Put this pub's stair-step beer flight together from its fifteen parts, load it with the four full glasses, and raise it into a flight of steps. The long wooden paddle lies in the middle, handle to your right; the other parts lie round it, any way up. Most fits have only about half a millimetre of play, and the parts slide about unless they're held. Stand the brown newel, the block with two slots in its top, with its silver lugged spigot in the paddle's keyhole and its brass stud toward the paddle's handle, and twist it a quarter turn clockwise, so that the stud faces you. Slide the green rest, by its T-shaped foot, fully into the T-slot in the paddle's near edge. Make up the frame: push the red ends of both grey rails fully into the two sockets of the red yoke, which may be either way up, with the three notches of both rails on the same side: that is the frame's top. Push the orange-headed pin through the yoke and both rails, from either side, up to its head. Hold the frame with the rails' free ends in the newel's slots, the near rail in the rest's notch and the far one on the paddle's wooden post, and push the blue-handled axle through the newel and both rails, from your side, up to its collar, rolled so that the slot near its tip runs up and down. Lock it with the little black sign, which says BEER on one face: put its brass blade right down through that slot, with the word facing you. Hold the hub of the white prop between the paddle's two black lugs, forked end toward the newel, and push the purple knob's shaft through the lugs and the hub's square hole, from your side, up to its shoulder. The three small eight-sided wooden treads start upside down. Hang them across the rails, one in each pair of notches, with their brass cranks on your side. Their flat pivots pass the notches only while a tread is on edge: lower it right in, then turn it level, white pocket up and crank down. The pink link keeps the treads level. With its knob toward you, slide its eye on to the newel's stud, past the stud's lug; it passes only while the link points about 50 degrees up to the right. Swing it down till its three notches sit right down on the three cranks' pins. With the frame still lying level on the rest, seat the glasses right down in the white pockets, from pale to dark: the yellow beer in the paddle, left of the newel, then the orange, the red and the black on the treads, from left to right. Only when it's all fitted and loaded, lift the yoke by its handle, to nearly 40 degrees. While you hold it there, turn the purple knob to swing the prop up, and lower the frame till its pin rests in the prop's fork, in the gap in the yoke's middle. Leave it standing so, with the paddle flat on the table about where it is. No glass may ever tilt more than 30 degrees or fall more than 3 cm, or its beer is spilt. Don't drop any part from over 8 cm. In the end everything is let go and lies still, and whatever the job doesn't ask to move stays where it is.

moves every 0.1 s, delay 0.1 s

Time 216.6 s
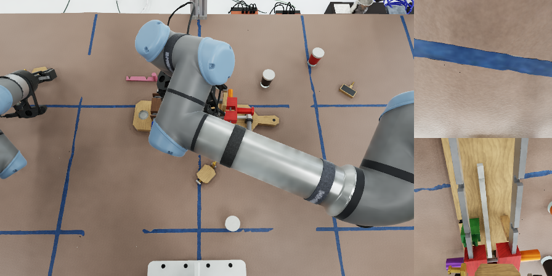C569 R509675344551586502508493599075 L354704389485568572402500479075

R476510500494496500490
R486507499497498500490
R491504499
R494502499
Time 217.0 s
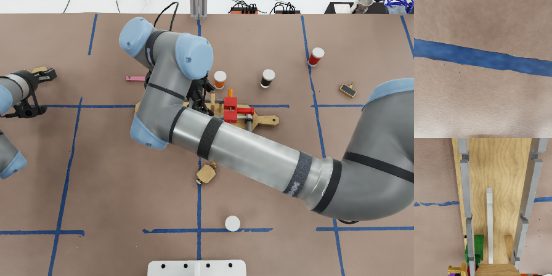C569 R502678345551586498504500600075 L354704389485568572402500479075

R496501498
R496500498
R497500498
R498499499
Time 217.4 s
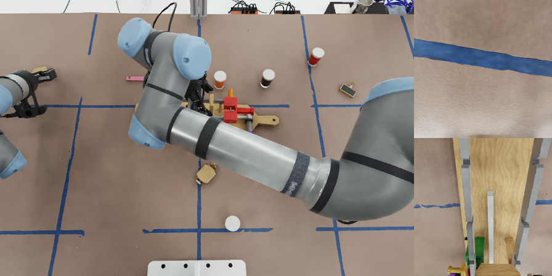C569 R501678345552586498504500600075 L354704389485568572402500479075

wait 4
R500500500
R500501500
R501502500
R501503500
R500505500
R501508500
R501510500
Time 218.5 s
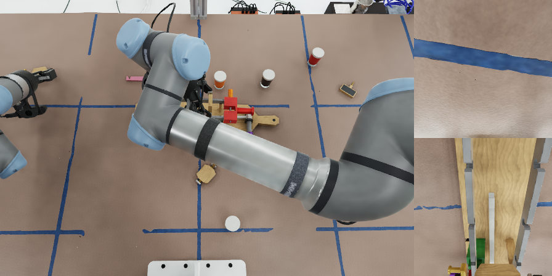C569 R501679344551586498504500600075 L354704389485568572402500479075

R501511500
R501512500
R501512500
R501511500
